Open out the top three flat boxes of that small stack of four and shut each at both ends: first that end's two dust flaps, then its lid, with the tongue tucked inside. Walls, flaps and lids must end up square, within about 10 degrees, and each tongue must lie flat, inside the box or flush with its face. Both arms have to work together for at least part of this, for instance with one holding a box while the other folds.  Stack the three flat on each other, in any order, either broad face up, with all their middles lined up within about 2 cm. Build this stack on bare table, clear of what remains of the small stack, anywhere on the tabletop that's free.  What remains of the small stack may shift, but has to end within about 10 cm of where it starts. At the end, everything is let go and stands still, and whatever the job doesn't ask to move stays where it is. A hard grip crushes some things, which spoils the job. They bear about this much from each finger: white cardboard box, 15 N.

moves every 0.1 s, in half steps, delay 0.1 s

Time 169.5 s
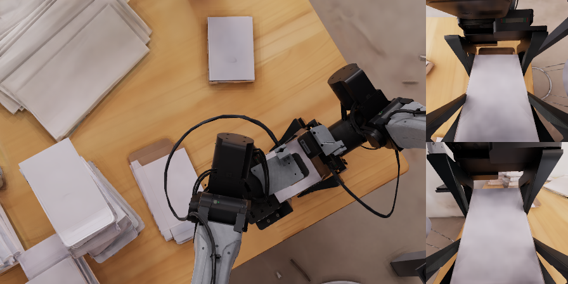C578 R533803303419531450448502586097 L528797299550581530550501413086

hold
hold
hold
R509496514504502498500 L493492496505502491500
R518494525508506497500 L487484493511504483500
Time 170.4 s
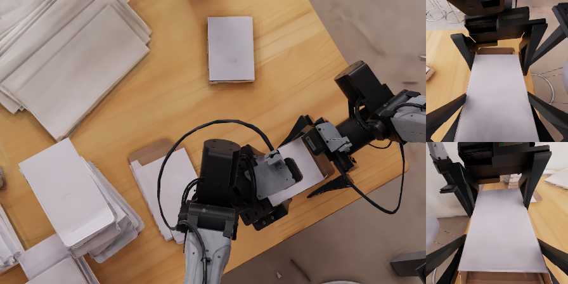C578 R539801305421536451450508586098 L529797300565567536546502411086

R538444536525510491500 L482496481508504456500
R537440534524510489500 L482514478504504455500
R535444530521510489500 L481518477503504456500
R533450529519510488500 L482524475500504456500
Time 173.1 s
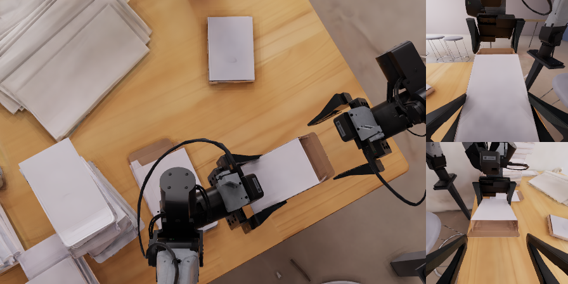C578 R547788310418543463458500591098 L528795299589523540541499409086

R497494489489498506500
R498494490492498503500
R498496493494500503500
R498496493494500503495
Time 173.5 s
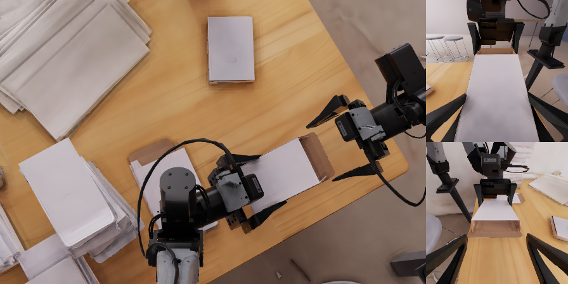C578 R547788310417541462458500591098 L528795299589523540541499409086

R500496492493500502495
R500496492494498503495
R500496492494498503495
R498496493494498503495
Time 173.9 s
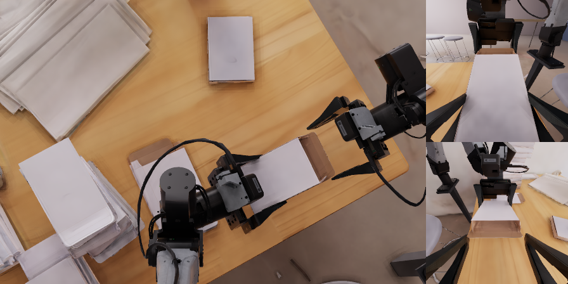C578 R547788310417540461458501591090 L528795299589523540541499409086

R498498496496500502495
R498500496
R500502497
R501502496
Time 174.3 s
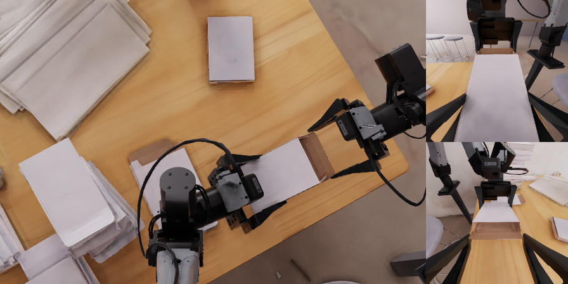C578 R547787309417539461458502591086 L528795299589523540541499409086

R501504496
R501504499
R501504499500500500495
R501504499500500500495
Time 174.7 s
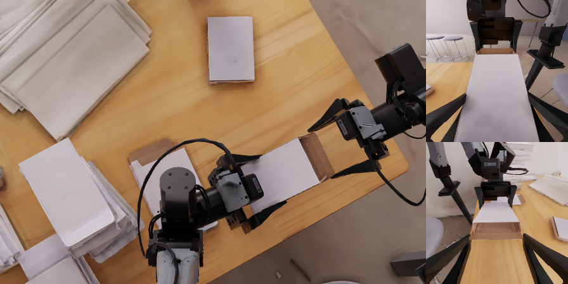C578 R547787309417539461458502591084 L528795299589523540541499409086

R501504496500500500495
R503504497500500500495
R501502499500500500495
R501502499500500500495
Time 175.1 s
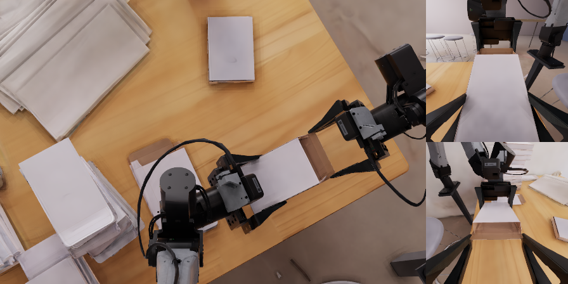C578 R547787309417539461458502591082 L528795299589523540541498409086

R501502499500498500507
hold
hold
hold
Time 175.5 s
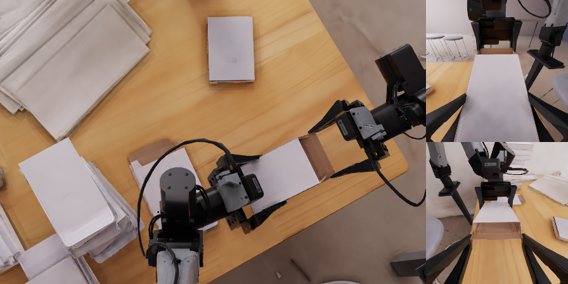C578 R547788309417539461458502591082 L528795299589523540541498409086

R503510506501500496500
R507520510503500491500
R502514504505498489500
R494506497508496488500
R492504500511498483500
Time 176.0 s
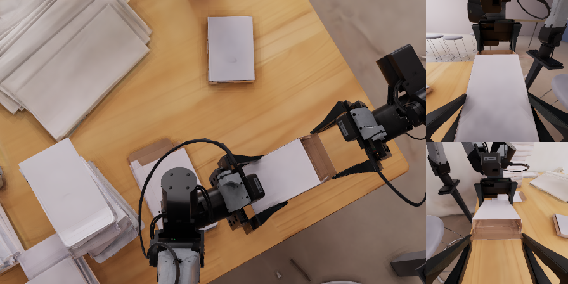C578 R548789309418542461459504591082 L528795299589523539541497409086

R492504500513498480500
R489502500515498478500
R489502500515498475500
R487500499513498477500
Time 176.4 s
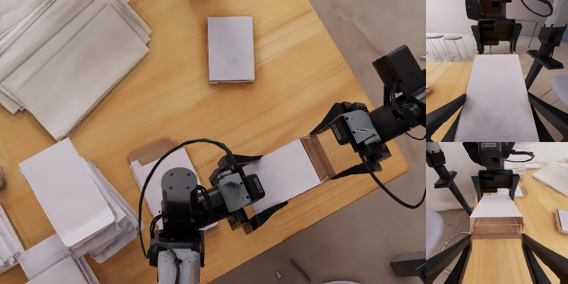C578 R548791309422551463459503591082 L528795299589523539541498409086

R484498499513500477500
R486498498511500483500
R487494499509500487500
R494496503507500493500
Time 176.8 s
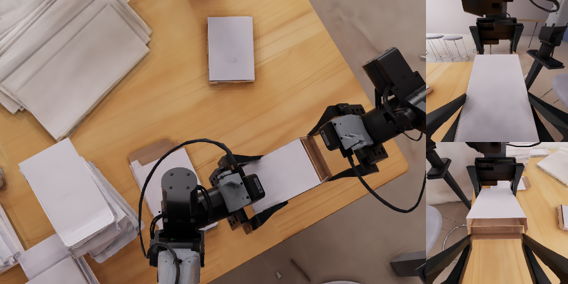C578 R547792309429561466459503591082 L528795299589523539541498409086

R499500507
R499498507
R499498507
R497498506
R497498506
R499498507
R499498507
R497498506
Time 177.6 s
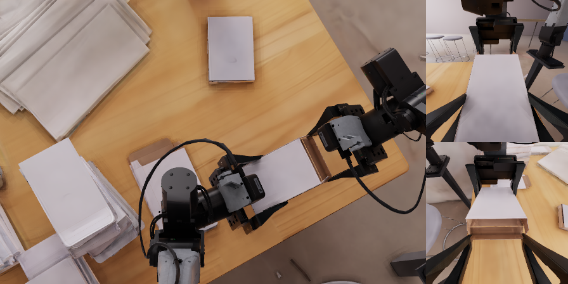C578 R547792309429562466459503591082 L528795299589523539541498409086

R497500506
R499500504
R499500504
hold
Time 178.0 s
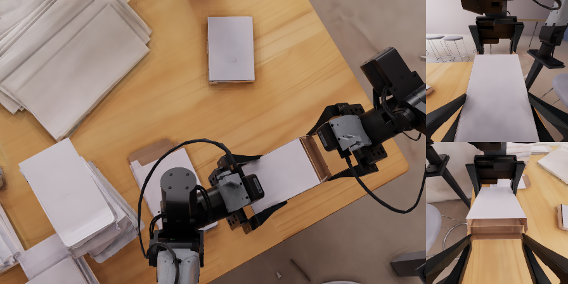C578 R547792309430563466458502591082 L528795299589523539541499409086

hold
hold
hold
R500500503499500501516
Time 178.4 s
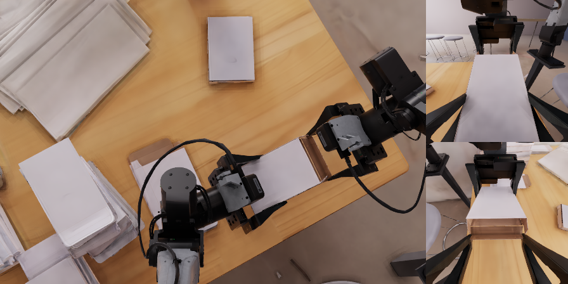C578 R547792309430563466458502591082 L528795299589524540541499409086

R500500503499500501516
R499500501499500501509
hold
hold
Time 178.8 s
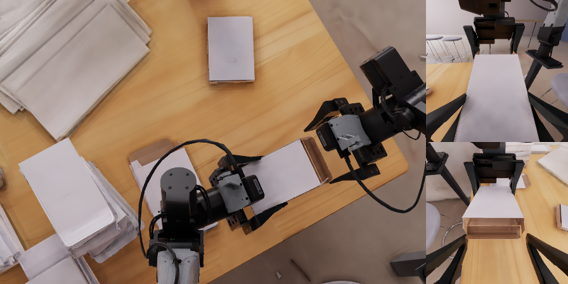C578 R547792309430564467458502591097 L528795298589523538540499408086

hold
R504482504497500506500 L499502504
R510462510499500510500
R510456510499500516500
R507454507499498521500
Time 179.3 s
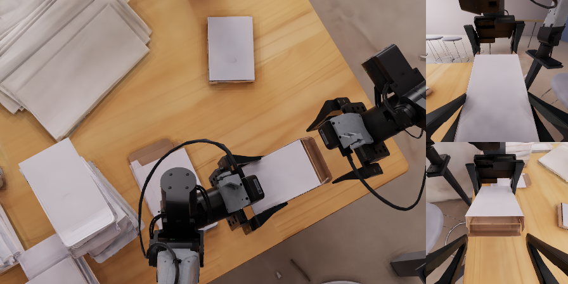C578 R548791310430563466459504591097 L528795298589523538540499408087

R507466490494498521500
R506474481491498522500
R498484484488500519500
R491494486485502519500
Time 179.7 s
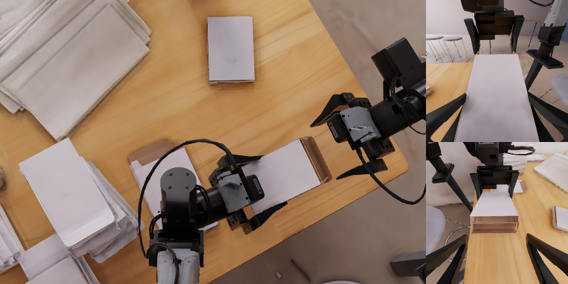C578 R549788310426556464458504591097 L528795299589523539540499409087

R488494483491500513500
R489494479495498506500
R495498479
R499500480
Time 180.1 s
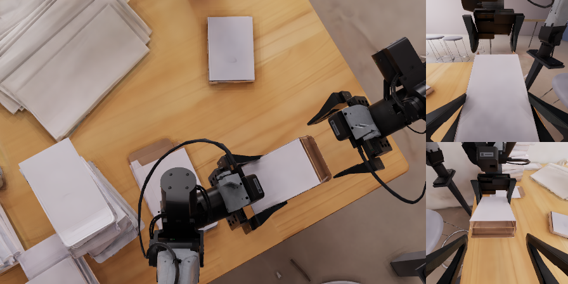C578 R547786311423552464458501591097 L528795299589523539541499409087

R501500484
R501500484
R501500484
R501500484
R502498486
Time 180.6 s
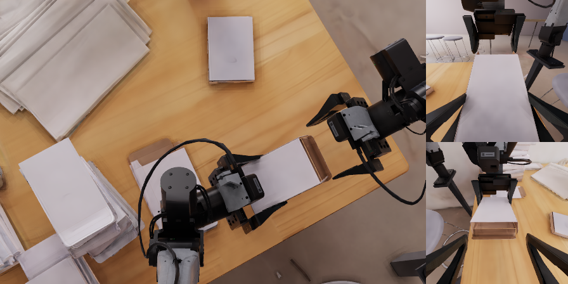C578 R547787310423552463458502591097 L528795299589523539541499409087

R501496490
R500494494
R500496497
hold
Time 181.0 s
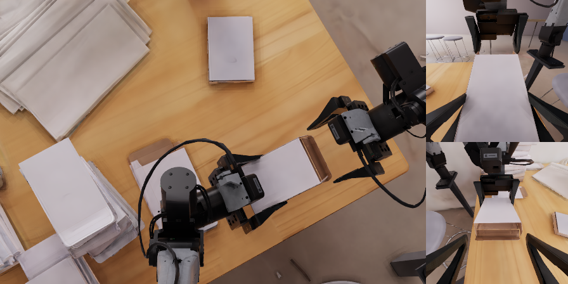C578 R548786309423551463458503591097 L528795299589523539541499409087

hold
hold
R494502497
R487504496501500499500
R487506493
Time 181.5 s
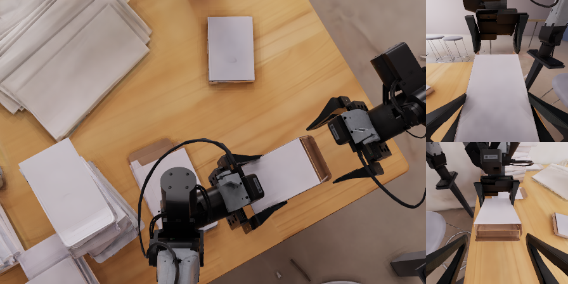C578 R546786308423551462457502590097 L528795299589523539541499409087

R490508493
R496506499498502496495
R499502501498502496495
R500502506500502497495
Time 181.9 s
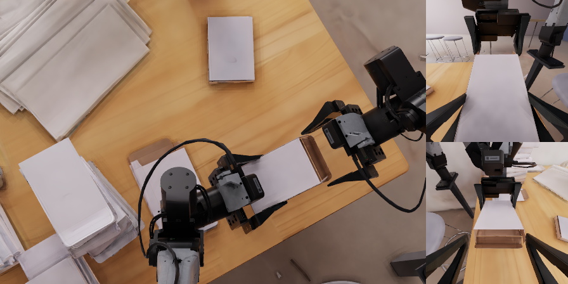C578 R545787307423550462457503590094 L528795299589523539541499409087

R500502506500502497495
R500502506500502497495
R500502506500502497495
R500502506501502499495
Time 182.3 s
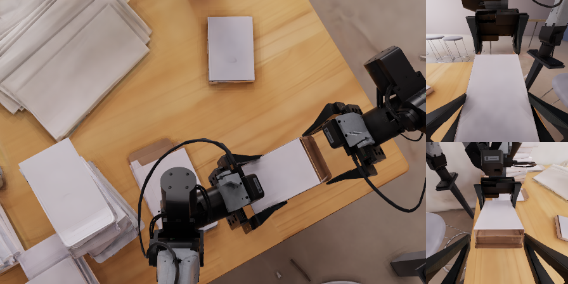C578 R545787307423550462458503590087 L528795299589523539541499409087

R500502506503500497495
R502502504503500497495
R500502506501500499495
R500500506503500500495
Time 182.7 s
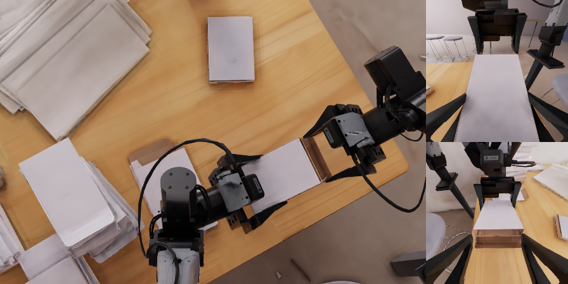C578 R545787307423551462458504591080 L528795299589523539541499409087

R499500504503500500495
R499500504503500500495
R499500504503500500495
R499498504501500499495
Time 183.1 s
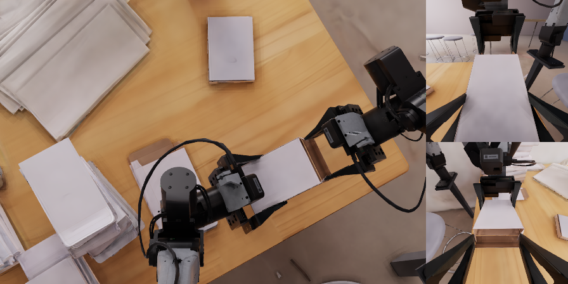C578 R545787307423551462458503591072 L528795299589523539541499409087

hold
R497498503
hold
hold
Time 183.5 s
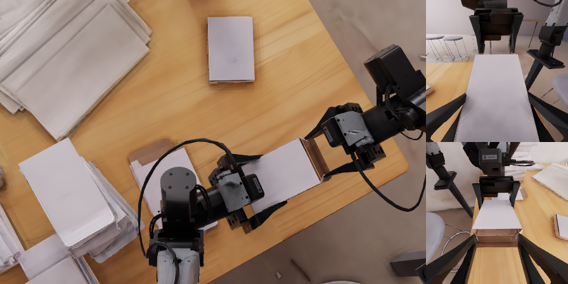C578 R545787308423552463458503591069 L528795299589523539541499409087

R498504496499500499495
R496508493499500499495
R494508492499500499495
R493508490
R494508489
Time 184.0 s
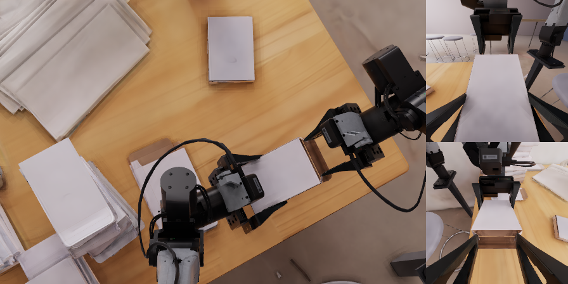C578 R544787308423552463458501591062 L528795299589523539541499409087

R493508488494500497500
R494508489494502497500
R494508492
R497508492493502499500
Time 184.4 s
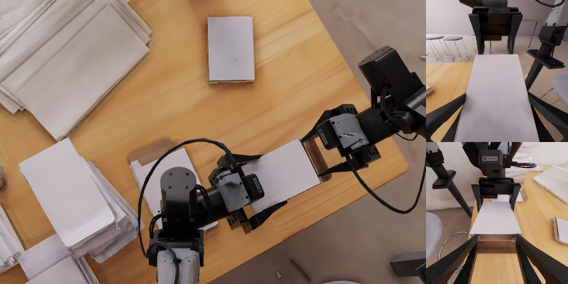C578 R543786308423552463457501590062 L528795299589523539541499409087

R500508492493502499500
R501510490494502497500
R501510490494500497500
R502510489494500497500
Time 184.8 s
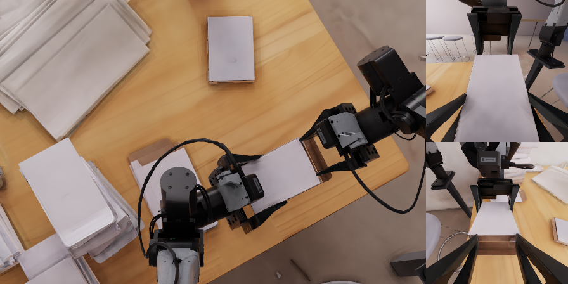C578 R542786308423552464458500591062 L528795299589523539541499409087

R504510490494500497500
R503510491494500497500
R503510491
R503508491
R503508491
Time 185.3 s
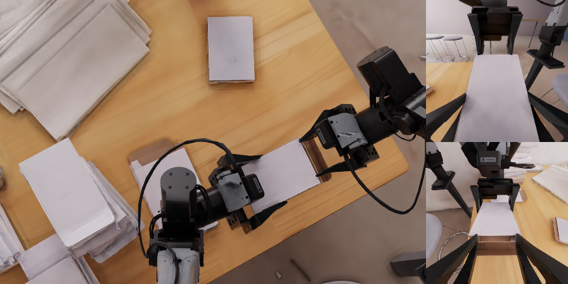C578 R542787308423552463458502591062 L528796299589523539541499409087

R503506494
R501504496 L500496500
R501502496 L500496500
R501502496 L500496500
R500502497 L500496500
R500502497 L500496500
L500496500
L500496500
L500496500
R506490511502500504500 L500496500
R512478525504502507500 L500496500
R524482528506502505500 L500496500
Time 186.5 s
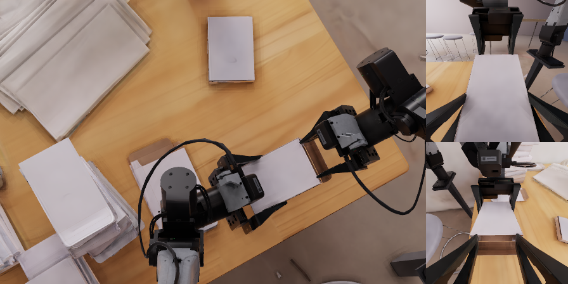C578 R543787307423552462458504591062 L528796299589524539541498409087

R528482532509502505500 L500496500
R524480530510500507500
R516478524512498508500 L500496500
R504476525515498511500
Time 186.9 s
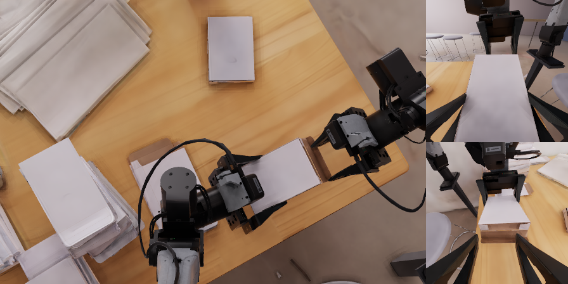C578 R548789306425552459458510590062 L528796299589524539541498409087

R498472528515500511500
R497472530513502509500
R497472530513502509500
R495472531513502509500
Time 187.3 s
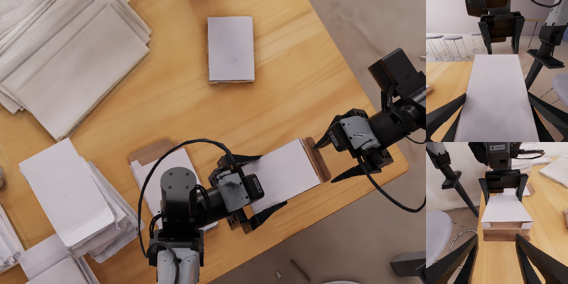C578 R549789305426552458456509590062 L528796299589524539541498409087

R495474531512502508500
R497478524510502507500
R499486513506502505500
R500492506
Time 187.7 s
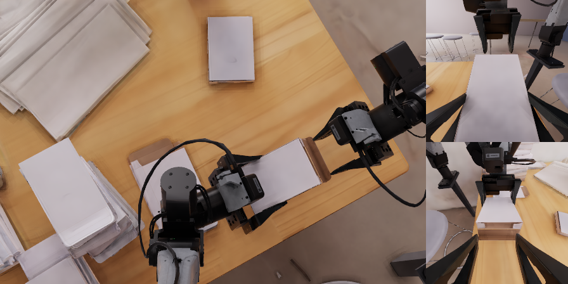C578 R548787308424552461457505590062 L528796299589524539541498409087

R499492504
R499494501
R499494501
R499494501
R500494500
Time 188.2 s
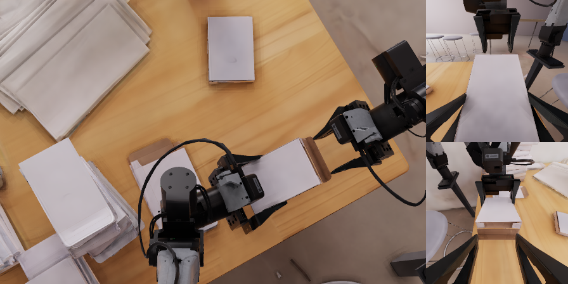C578 R548787309423551461457504590062 L528796299589523539541498409087

R499496501
hold
hold
hold
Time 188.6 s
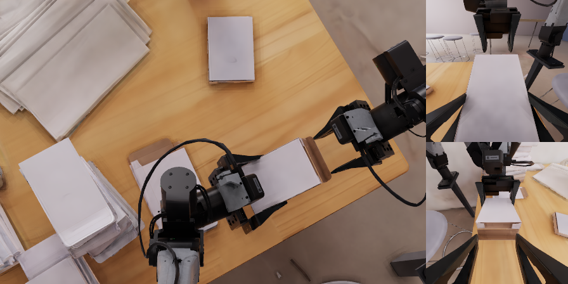C578 R548786309423551462457503590062 L528796299589523539541498409087

R513504509500500503495
R526508519499502504495
R533532514495500509495
R531560499489498512495
R521576487486496515495
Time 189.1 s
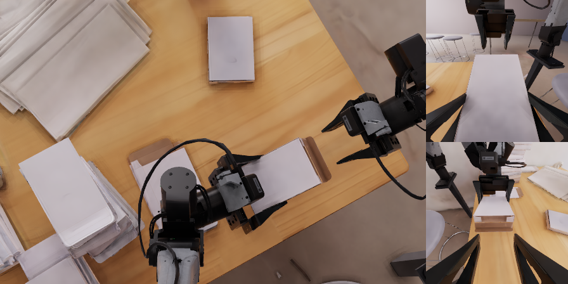C578 R552787313420548464460501591054 L528796299589523539541498409087

R515580475485496516495
R492566462481494515495
R476554450478494512495
R469532449479496508495
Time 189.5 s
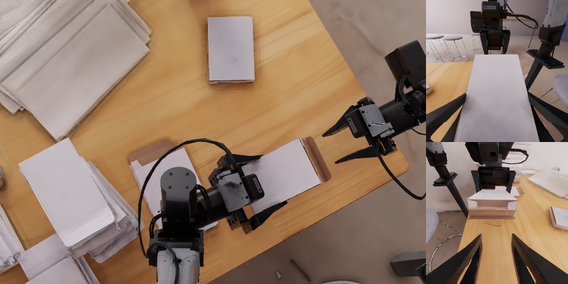C578 R551797313416539463458495591047 L528796299589523539541498409087

R466518443477498504495
R473520453479502494495
R480524457477504484495
R495508482484506485495
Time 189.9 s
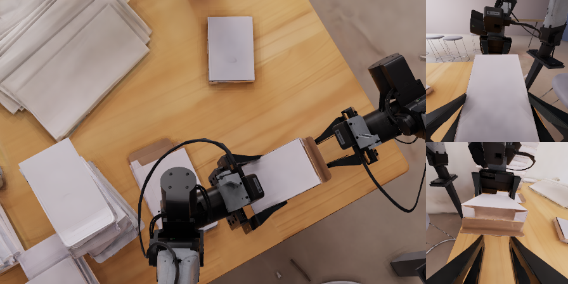C578 R545798309414534461457493590041 L528796299589523539541499409087

R506494505491508489495
R510480507494504495500
R507470504496502502500
R507468504 L500504500
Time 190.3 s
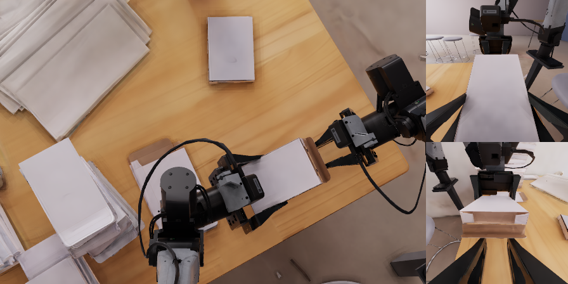C578 R545796309415536461458500591035 L528795299589523539540499408087

R507468501 L500506500
R501472496506494497500 L500506500
R497476489511492491500 L500506500
R494478492512494484500 L500506500
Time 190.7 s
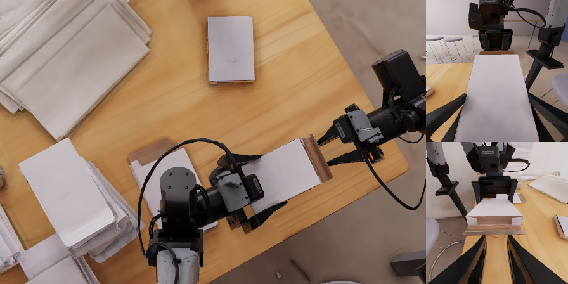C578 R546791309415536461459501591035 L528795299589523539540499408087

R496484493511498480500 L500506500
R496494496506500479500 L500506500
R498506496504502481500 L500506500
R498510484494500492500 L500506500
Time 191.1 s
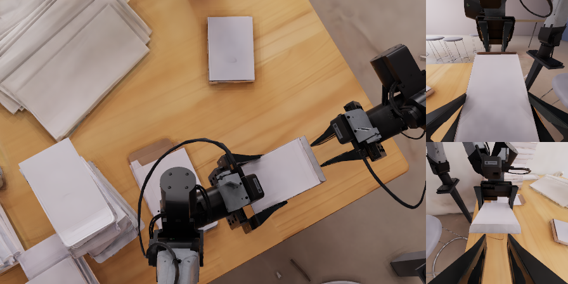C578 R545787309418542461457499590035 L528795299589523539540499409087

R496510472484500502500 L500506500
R492506473485500505500 L500504500
R489504471483498503500 L499504499
R489508479484500499500 L501504499
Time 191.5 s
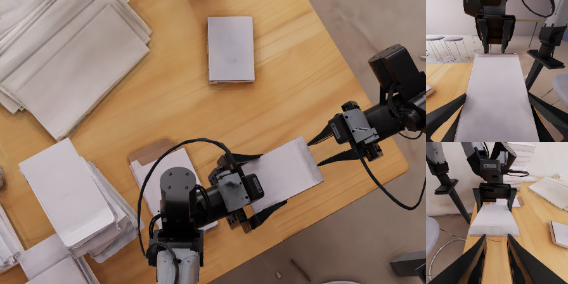C578 R543786309417540462458498591035 L528795299589523540541499409087

R493512488489502498500 L501504499
R498516487489502495500 L501504499
R504520481488502492500 L499504499
R505520480488500492500
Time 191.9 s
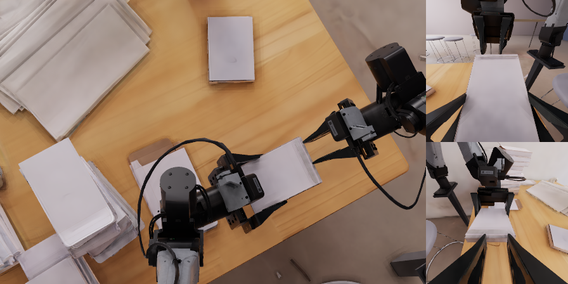C578 R542784310415538463459498591035 L528795299589523540541499409087

R505520480490500493500 L501504499
R505520480490500493500 L501504499
R505520480490500493500
R504516484493500493500
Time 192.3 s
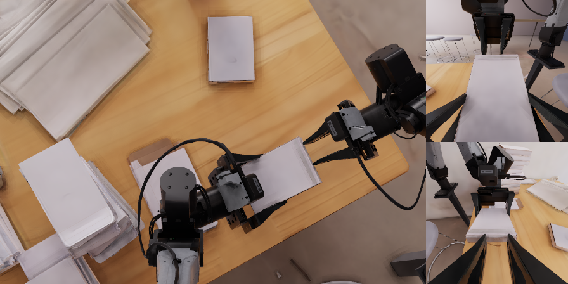C578 R542786308416538462459501591035 L528795299589523540541499409087

R501510490
R501508496 L499504499
R503506497
R501506499
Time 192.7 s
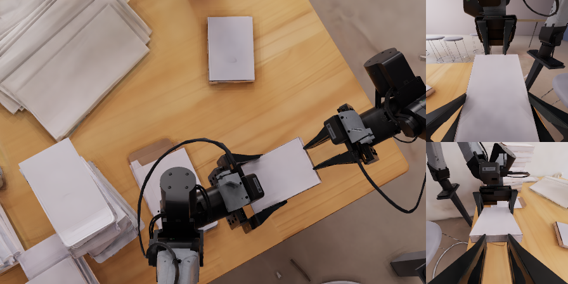C578 R542786307416538461459503591035 L528795299589523539541499409087

R500504500
hold
hold
hold
